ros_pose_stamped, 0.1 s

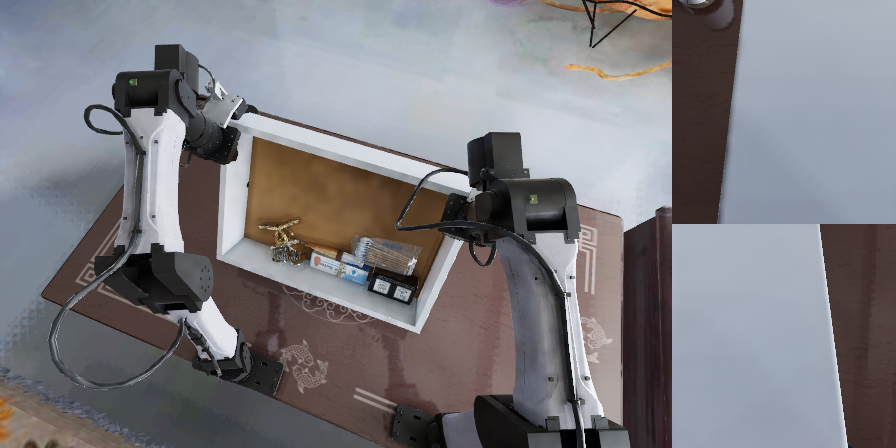R 350 -134 279, 35 -3 -94, -5 -100 2, 14. L 374 343 273, 34 -5 -94, -6 -100 3, 15. Camera 41 12 828, 40 13 -91, 30 -95 0
right_pose: {position: {x: 0.3497, y: -0.1345, z: 0.2793}, orientation: {x: 0.984, y: -0.024, z: 0.177, w: 0.013}}
right_gripper: {position: 0.0144}
left_pose: {position: {x: 0.3743, y: 0.3433, z: 0.2735}, orientation: {x: 0.984, y: -0.027, z: 0.173, w: 0.022}}
left_gripper: {position: 0.0146}

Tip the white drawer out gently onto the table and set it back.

right_pose: {position: {x: 0.3515, y: -0.1358, z: 0.2929}, orientation: {x: 0.979, y: -0.024, z: 0.204, w: 0.007}}
right_gripper: {position: 0.0099}
left_pose: {position: {x: 0.3768, y: 0.3452, z: 0.2912}, orientation: {x: 0.979, y: -0.021, z: 0.202, w: 0.008}}
left_gripper: {position: 0.0102}
